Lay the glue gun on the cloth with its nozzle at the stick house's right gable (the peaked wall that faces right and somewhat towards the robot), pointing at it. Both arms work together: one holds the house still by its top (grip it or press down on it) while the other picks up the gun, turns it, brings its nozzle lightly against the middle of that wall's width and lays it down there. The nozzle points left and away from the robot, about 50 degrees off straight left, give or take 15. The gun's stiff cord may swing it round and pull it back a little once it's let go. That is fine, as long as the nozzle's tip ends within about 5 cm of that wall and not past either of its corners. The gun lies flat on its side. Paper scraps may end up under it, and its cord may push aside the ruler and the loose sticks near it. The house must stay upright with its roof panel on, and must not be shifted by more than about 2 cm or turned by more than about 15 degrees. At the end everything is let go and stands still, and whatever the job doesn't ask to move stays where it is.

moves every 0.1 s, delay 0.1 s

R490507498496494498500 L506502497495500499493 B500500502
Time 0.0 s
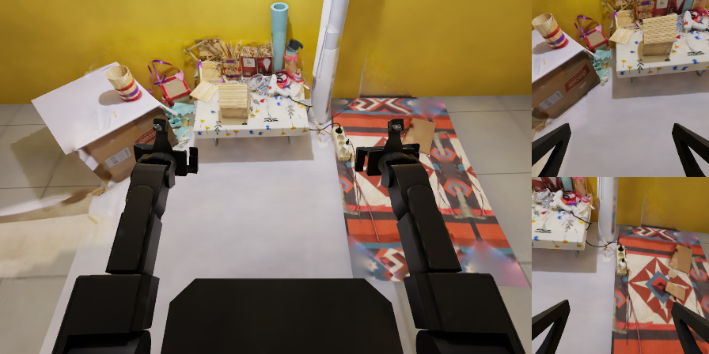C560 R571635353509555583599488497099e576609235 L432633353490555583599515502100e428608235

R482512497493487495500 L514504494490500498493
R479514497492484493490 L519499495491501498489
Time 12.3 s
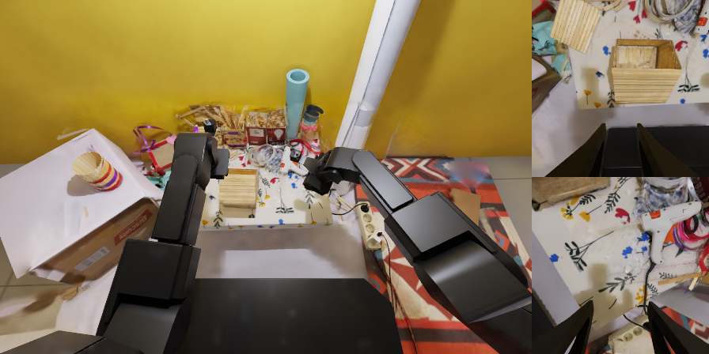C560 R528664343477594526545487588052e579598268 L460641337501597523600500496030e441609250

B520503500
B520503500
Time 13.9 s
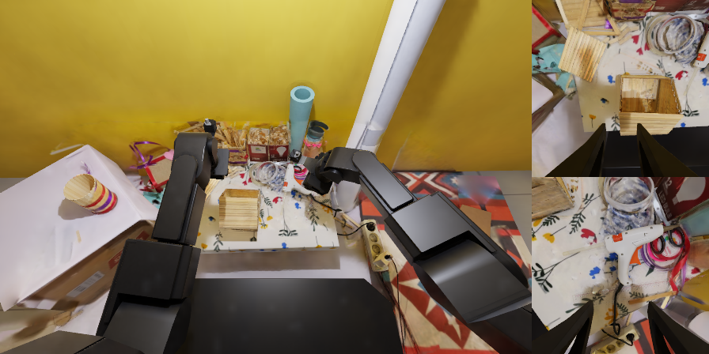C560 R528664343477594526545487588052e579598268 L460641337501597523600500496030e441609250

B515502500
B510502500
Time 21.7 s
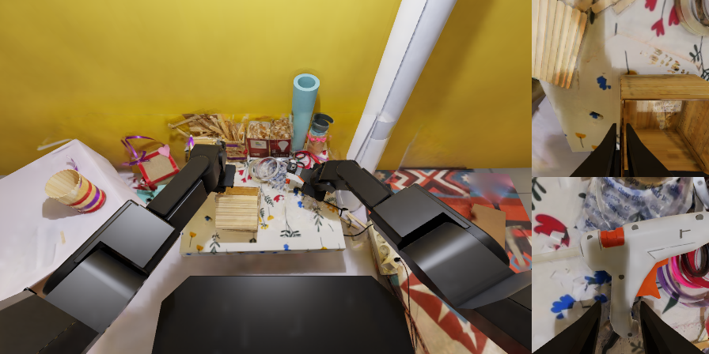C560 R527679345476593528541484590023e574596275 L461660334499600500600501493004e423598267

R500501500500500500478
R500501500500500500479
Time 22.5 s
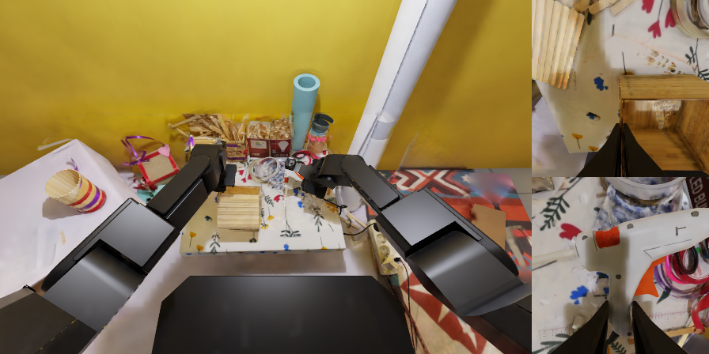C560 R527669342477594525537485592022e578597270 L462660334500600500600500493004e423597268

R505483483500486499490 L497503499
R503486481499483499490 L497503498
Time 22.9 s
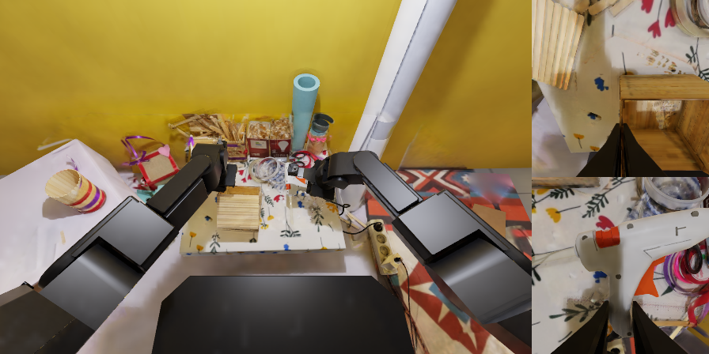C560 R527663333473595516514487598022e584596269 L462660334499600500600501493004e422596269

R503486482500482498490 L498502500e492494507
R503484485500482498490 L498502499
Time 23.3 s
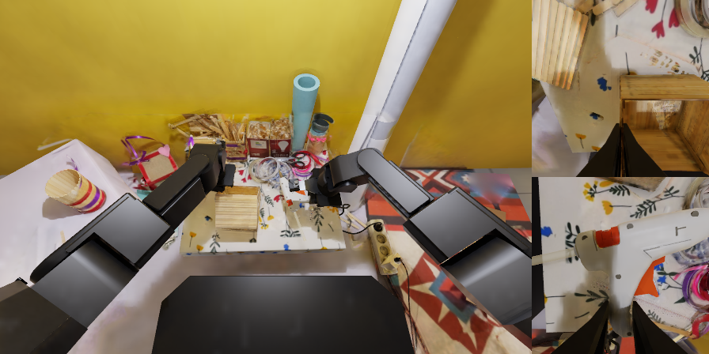C560 R526659324472596505487491599022e589593271 L461660334499600500600501493004e420595270

R503485485500482498490 L502501500
R502495486501483498490 L502501499e495495507
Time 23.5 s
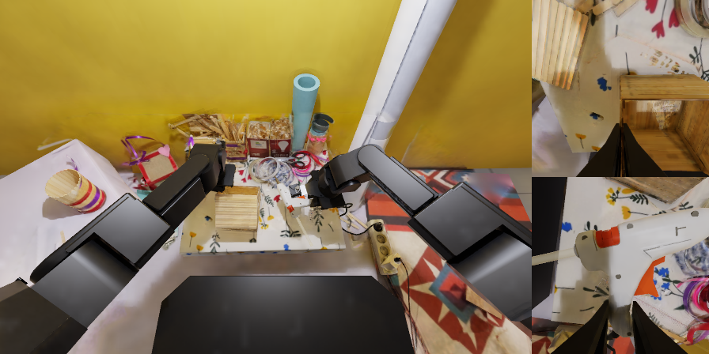C560 R526656320473596500474493596022e590591272 L461660334499600500600501493004e420595271

R503505488501485498490 L502502499e494494508
R505519488500489498490 L499502498
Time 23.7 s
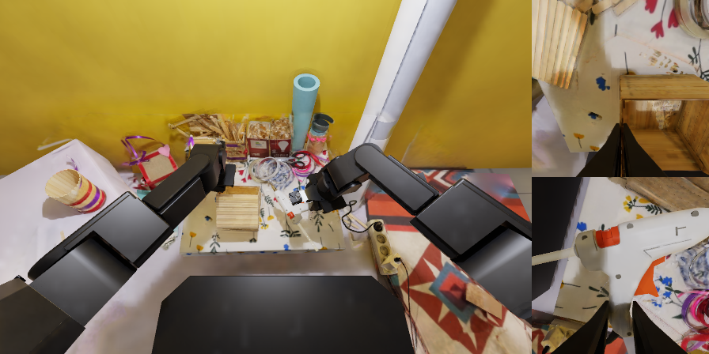C560 R524657317473596498463492592022e591590274 L461660334499600500600501493004e419594272

R507526492500492497490e503490513 L500501500
R508525492499494497490e502492512
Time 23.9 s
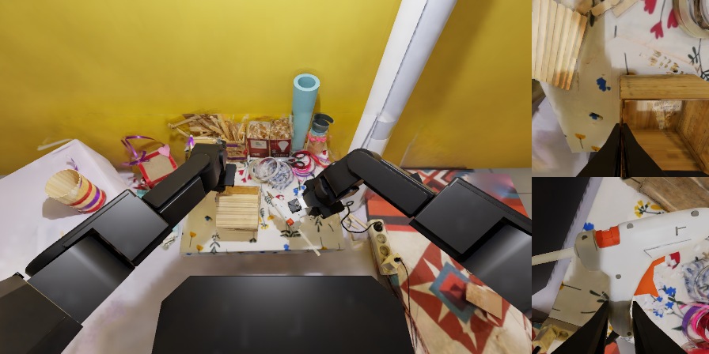C560 R522661315472596497456491589022e590588277 L461660334499600500600501493004e419593272

R513515498500497497490
R512513498499499498490 Le494494506
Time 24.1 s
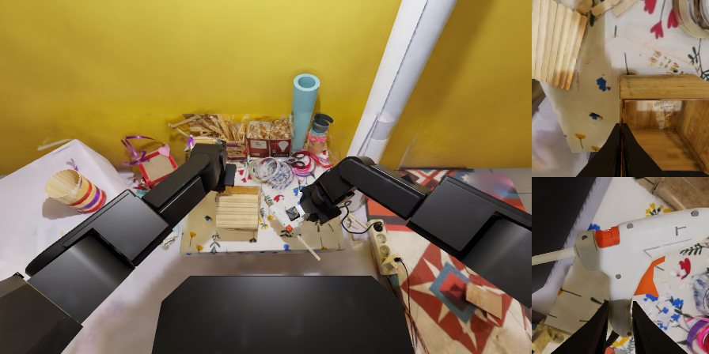C560 R523664314474597496453492588022e590587278 L461660334499600500600501493004e419593273

R510514499500498498490 Le493493507
R509515498500498497490 L499502498
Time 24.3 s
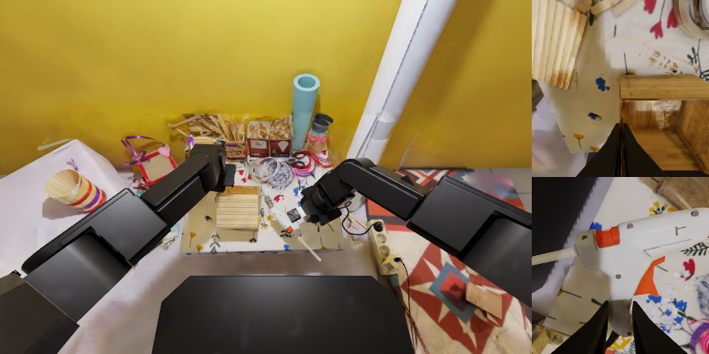C560 R524667314475597495452492587022e590587279 L461660334499600501600501493004e418592273

R506512498
R505510499500499499490
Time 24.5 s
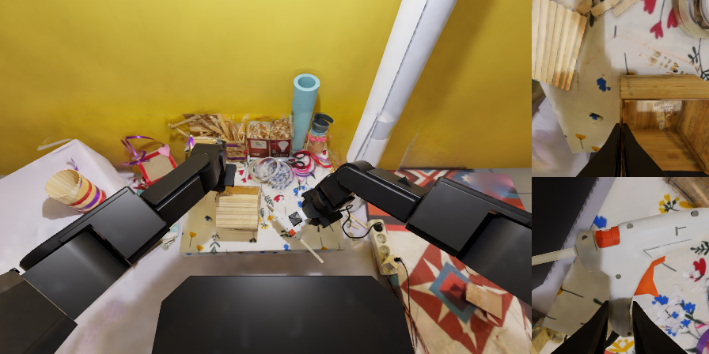C560 R525669313476597495451492587022e590587279 L461660334499600501600501493004e418592274

R504507500
R503507500500499499490 L499502500e495494507
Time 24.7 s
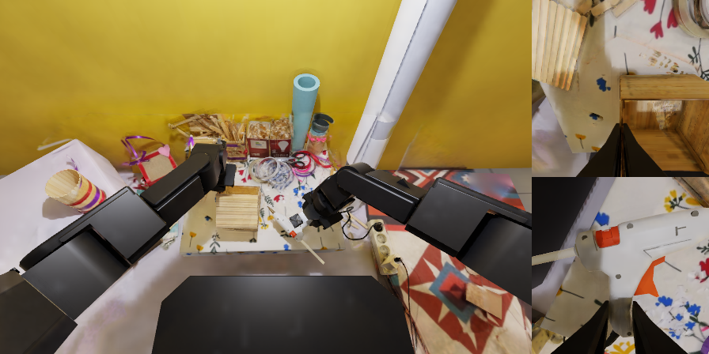C560 R526670312477597495450493586022e589587280 L461660334499600501600501493004e417591274

R502507501500498500490 Le495494508
R501508500 L500502499
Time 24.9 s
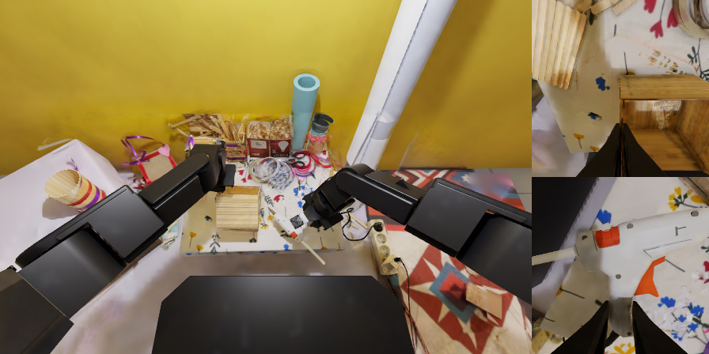C560 R526672312477597494449493586022e589586280 L461660334499600500600501493004e417590275

R500506500
R499503500
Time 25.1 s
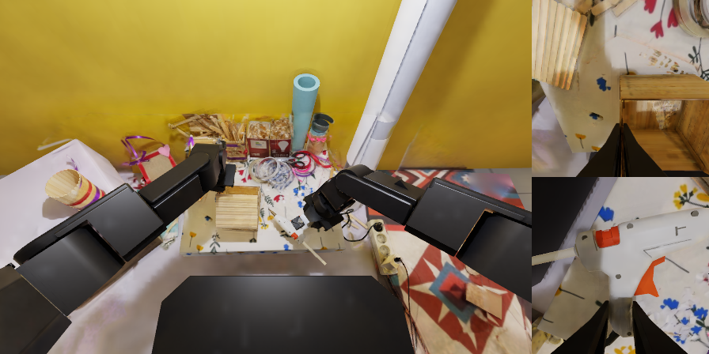C560 R527673312477597494448493585022e589586280 L461660334499600500600501493004e417590276

R497501500
R497501500
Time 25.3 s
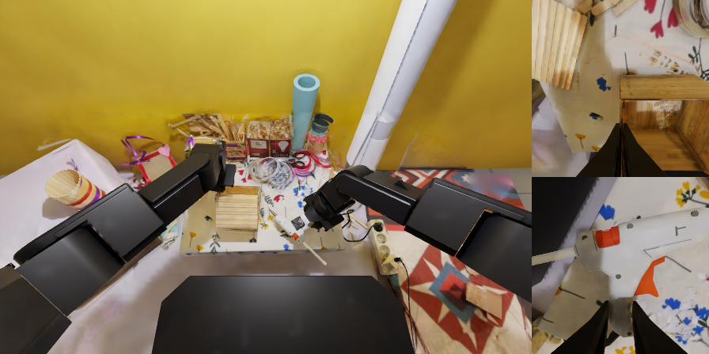C560 R527673312477597494448493585022e589586280 L461660334499600500600501493004e417590276

R497501500
R498501500
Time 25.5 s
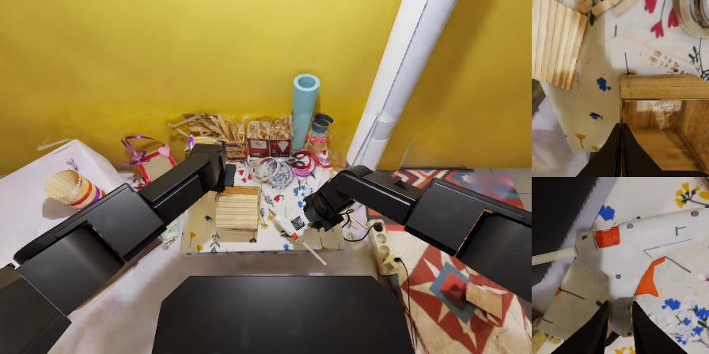C560 R526673312477597494448493585022e589586280 L461660334499600500600501493004e417590276

L501502499
L501502499
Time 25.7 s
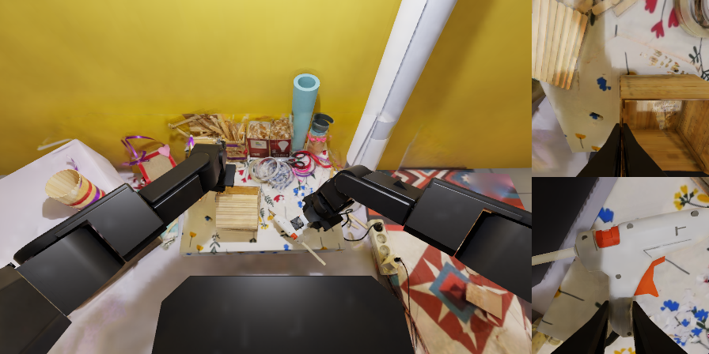C560 R526673312477597494448493585022e589586280 L461660334499600500600501493004e417590276

hold
hold
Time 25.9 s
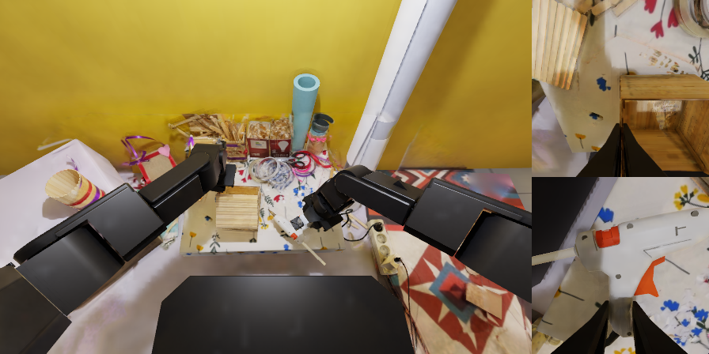C560 R526673312477597494448493585022e589586280 L461660334499600500600501493004e417590276

hold
R496503500500501498490
R491505499500502497490
R484507497499502498490
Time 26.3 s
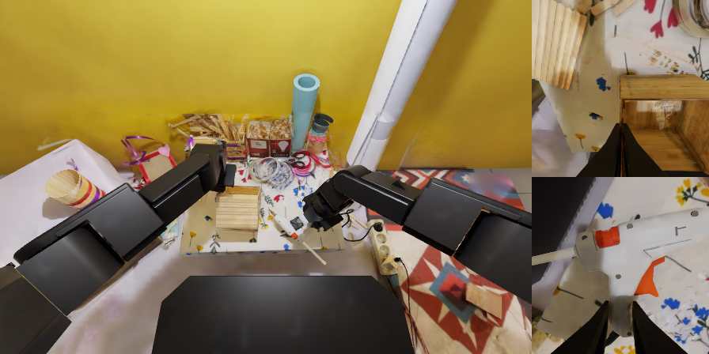C560 R526673313480598496449493586022e587587281 L461660334499600500600501493004e417590276

R483509495499502499490
R487510494498502498490
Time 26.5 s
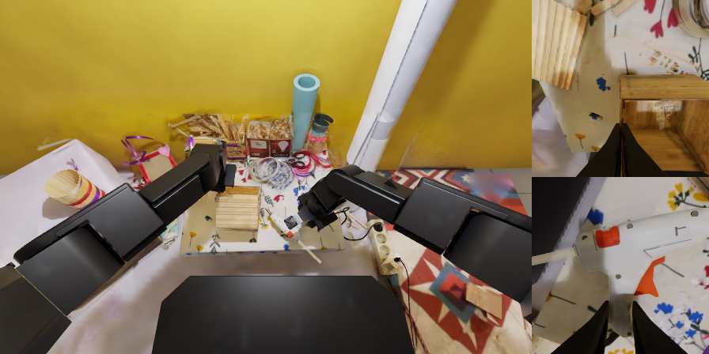C560 R522674314482598496449494586022e584588281 L461660334499600500600501493004e417590276

R489511492498502498490
R488510492
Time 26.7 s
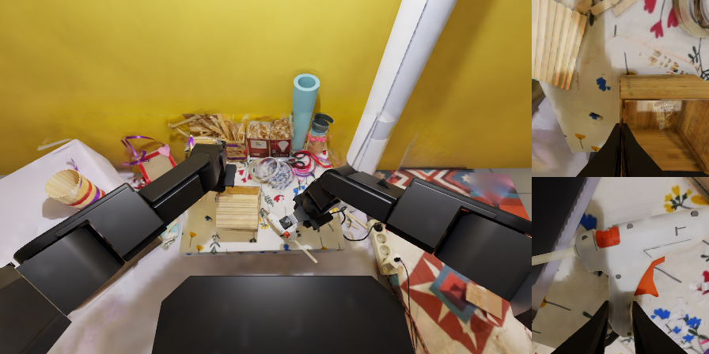C560 R521675314484599497450495586022e581589282 L461660334499600500600501493004e417590276

R489510491
R493508492
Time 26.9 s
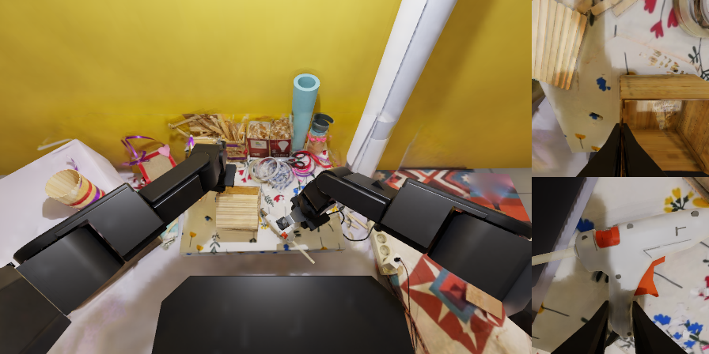C560 R520677314485599496451495587022e579589282 L461660334499600500600501493004e417590276

R492506492
R493506492
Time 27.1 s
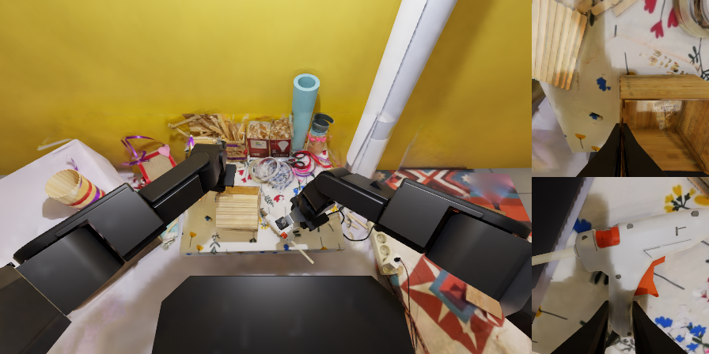C560 R520677314485599496451496587022e579590282 L461660334499600500600501493004e417590276

R492505492498500500490
R491503492
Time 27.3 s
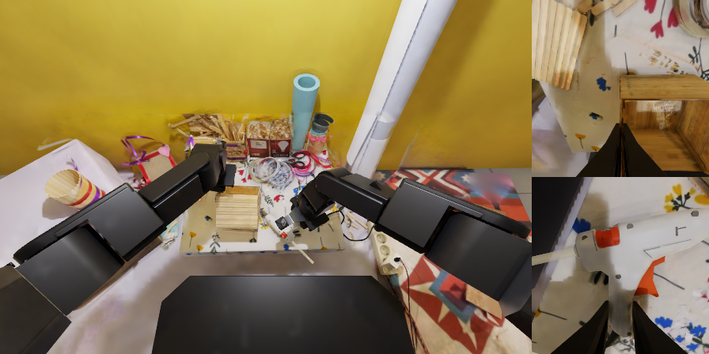C560 R520678314485599496451496587022e578590282 L461660334499600500600501493004e417590276

R494504492498500500490
R498505492
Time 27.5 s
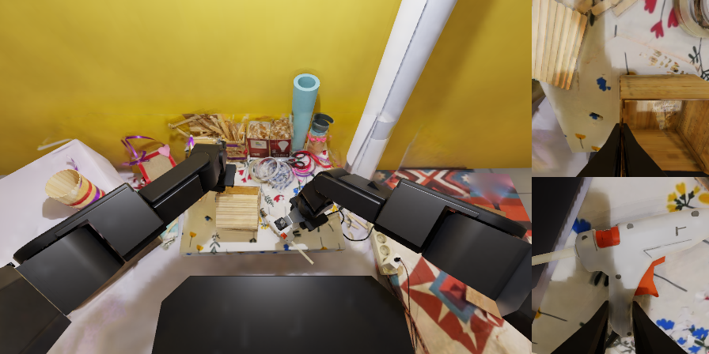C560 R520678314486599496451497587022e578590282 L461660334499600500600501493004e417590276

R498506492
R499508493498500500490
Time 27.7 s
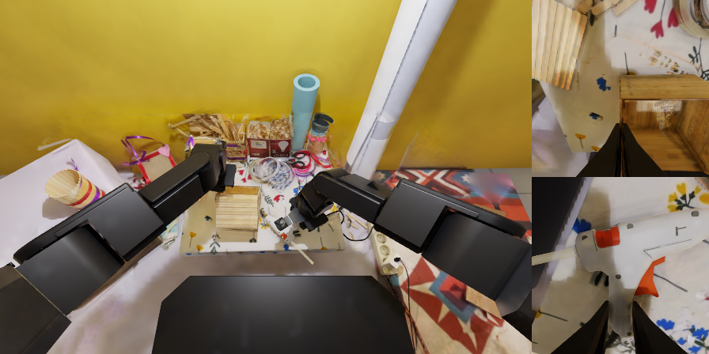C560 R520678314486599495451497587022e578590282 L461660334499600500600501493004e417590276

R498507493
R498505494
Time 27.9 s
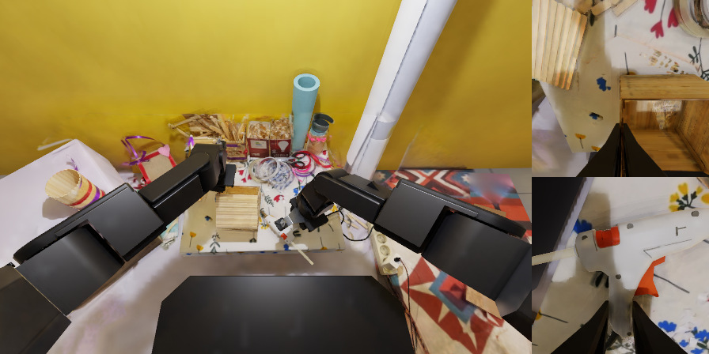C560 R520679313486599495451498587022e577590282 L461660334499600500600501493004e417590276

R498503494
R498503495
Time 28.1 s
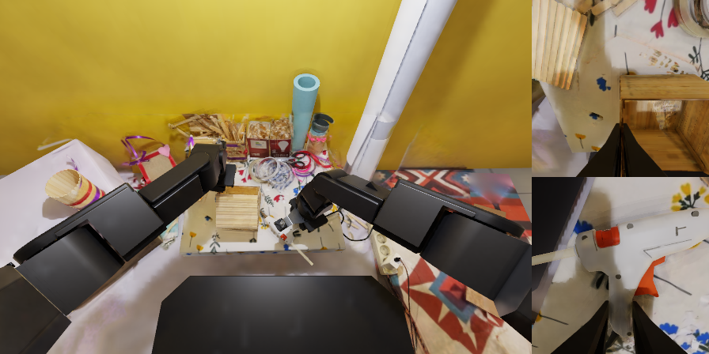C560 R520679313486599495451498587022e577590282 L461660334499600500600501493004e417590276

R498503495
R498503495
R498503495
R498503495
R499503496
R499502498
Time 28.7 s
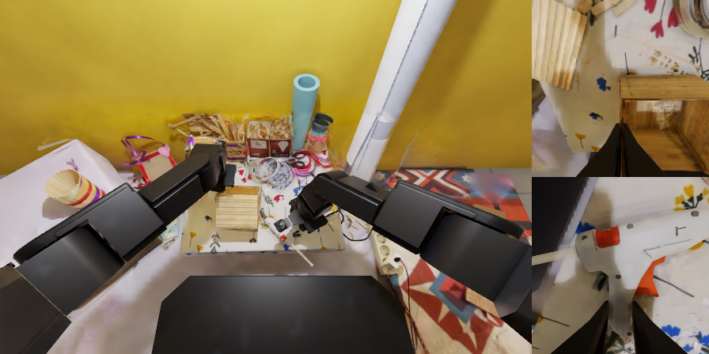C560 R520679312486599494451499587022e577590282 L461660334499600500600501493004e417590276

hold
hold
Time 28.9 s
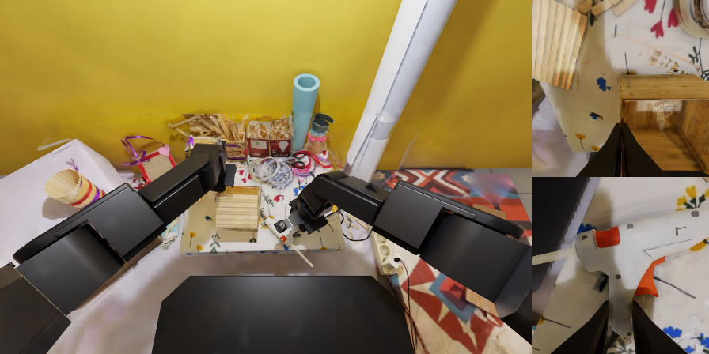C560 R520679312486599494451499587022e577590282 L461660334499600500600501493004e417590276

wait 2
R500501500
R500501500500500500514
R500501500500500500508
R500501500500500500506
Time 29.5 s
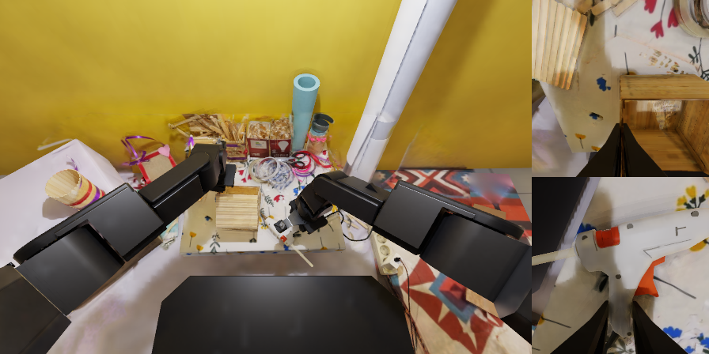C560 R519679312486599494451498587030e577590282 L461660334499600500600501493004e417590276

R502502500
R503502500
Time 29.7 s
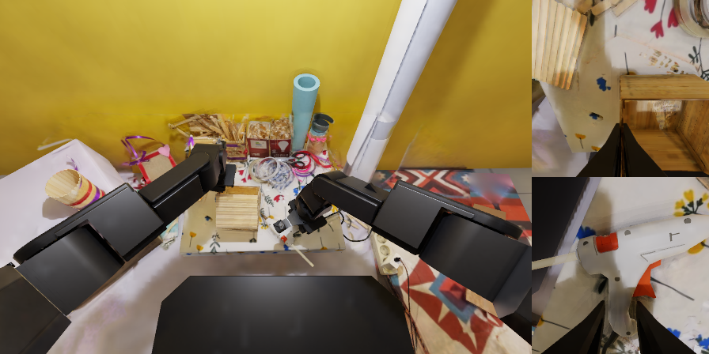C560 R519679312486599494451498587029e577590282 L461660334499600500600501493004e417590276

R503502500
R503501500500500500518 L500501500500500500517
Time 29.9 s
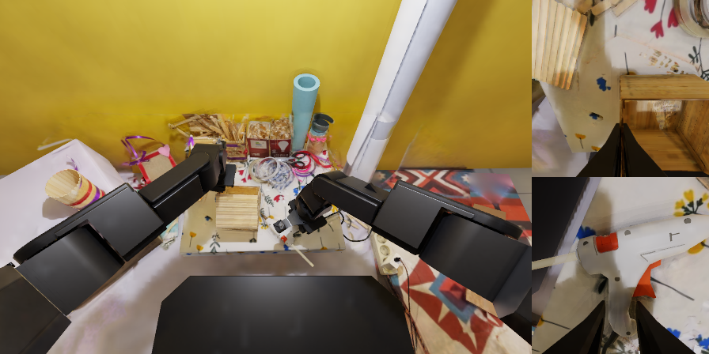C560 R519679312486599494451498587029e577590282 L461660334499600500600501493004e417590276

R503501500500500500518 L499500500500500500517
R504498501500500499521 L500499504500500500523
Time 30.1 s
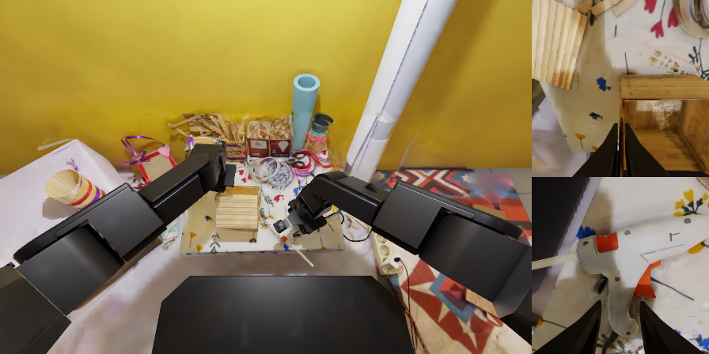C560 R519679312486599494451498587046e577590282 L461660334499600500600501493018e417590276

R503495500500500500513 L500498508500500500512e498493510
R500488501500500501509 L500494509500500500506e497490513
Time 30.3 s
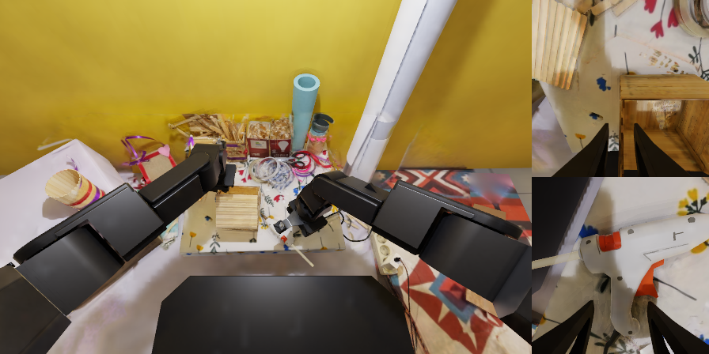C560 R519679312486599493450499587057e577590282 L463661334501600499600499493029e417589277

R503483502 L495488514
R507477503 L493480511504499500500
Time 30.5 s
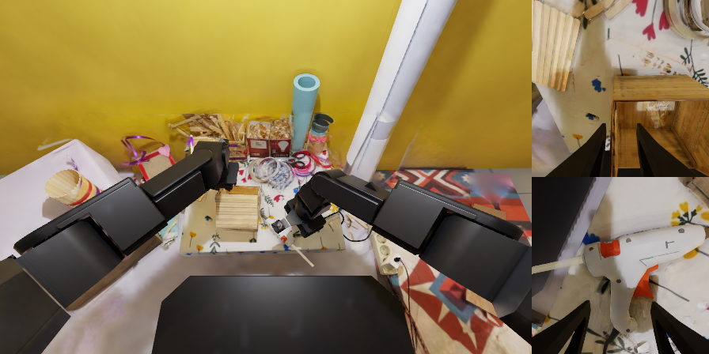C560 R518675311486599493450500587060e578591281 L463658336500600500600500492029e417587279

R510471502 L495474507506499500500
R510467502 L499464503511501499500
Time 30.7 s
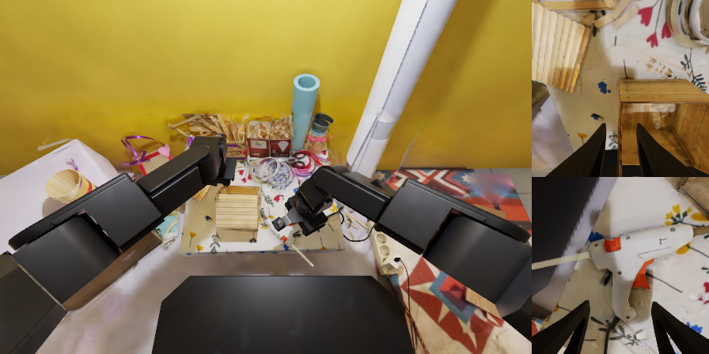C560 R519670311487599492450501587060e580591280 L461654337499600503600501494029e414586279

R510464503 L502458501515501498500
R512465504 L503459494516502497500e474493488
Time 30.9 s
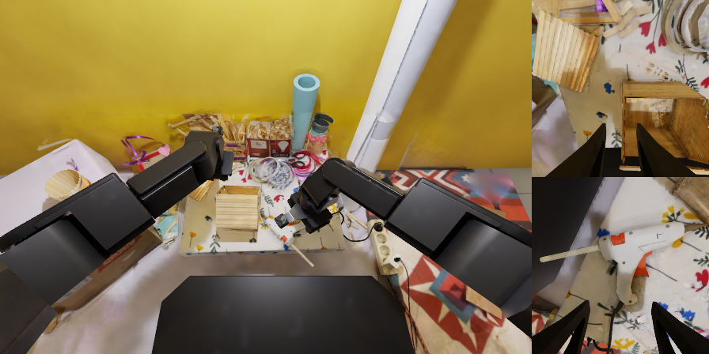C560 R520662311487599492450501587060e583591278 L461646339499599513600502494029e411585278

R515469504e524490500 L501465488515502497500e476494486
R516478503e525484506 L500473485511503499500
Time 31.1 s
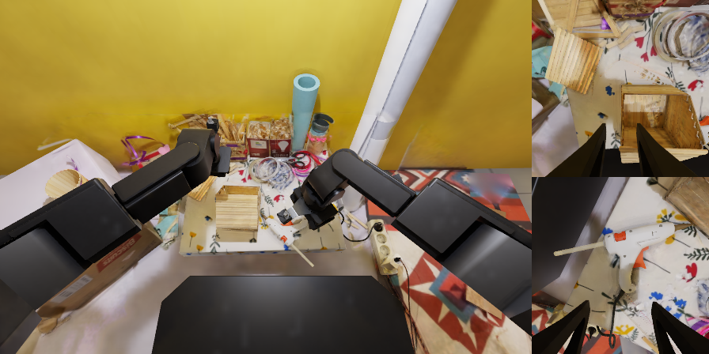C560 R520656310483598491452500588060e587590277 L460638337501597524600501494029e406583275

R522486506503499496500 L503481484509502499500
R511489509 L504492489505502499500
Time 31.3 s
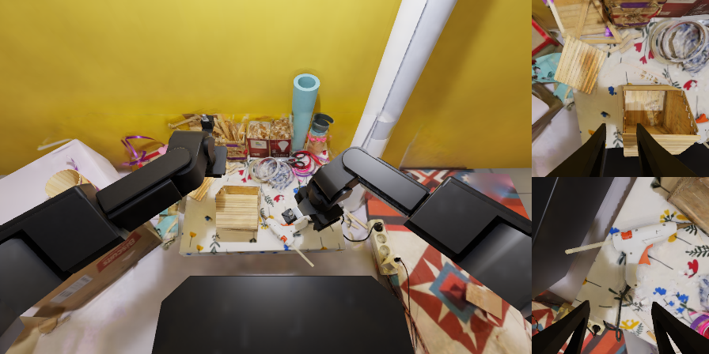C560 R525654309486599491451501587060e590589277 L461634335501595530600501494029e403583273

R503494508e506494505 L501498494
R503496507e505494505 L498500499
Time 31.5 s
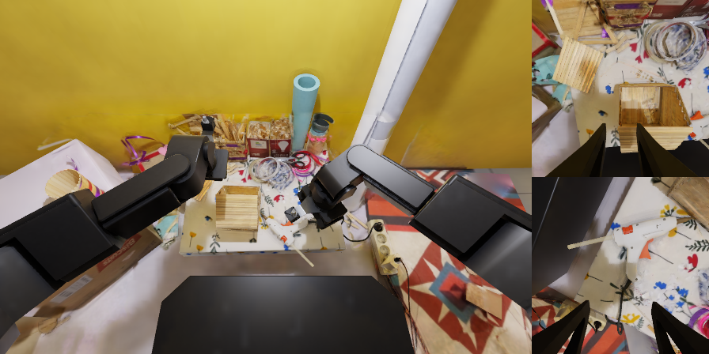C560 R524653309486599492451501587060e591588277 L462634334502595531600500493029e403583272

R505496507 L498500499
R507497506 L498500499
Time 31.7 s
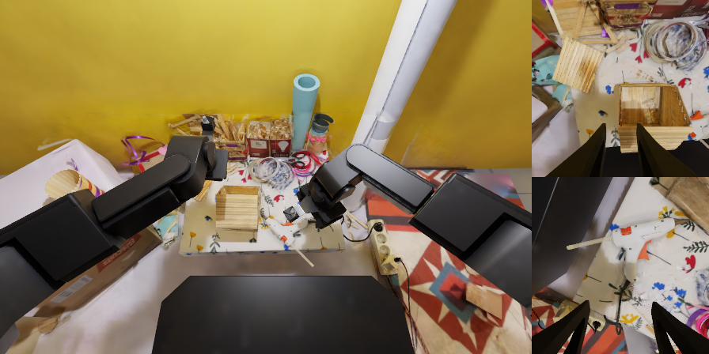C560 R524653310486599492451500587060e591587278 L462633334502595531600500493029e403583272

R507497506 L498501499
R505498505 L499501499
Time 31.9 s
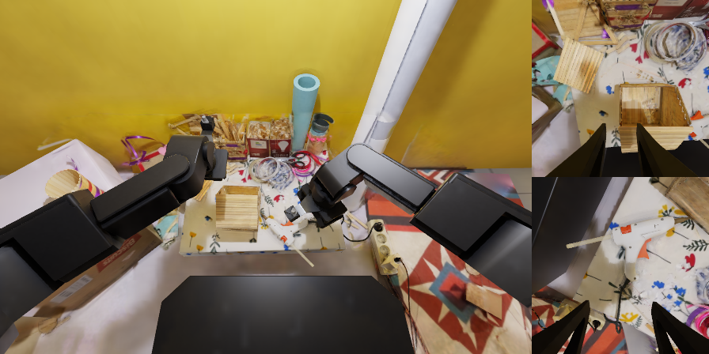C560 R525652310487599492451500587060e591587278 L461633333502595531600500493029e403583272

R501499503
hold
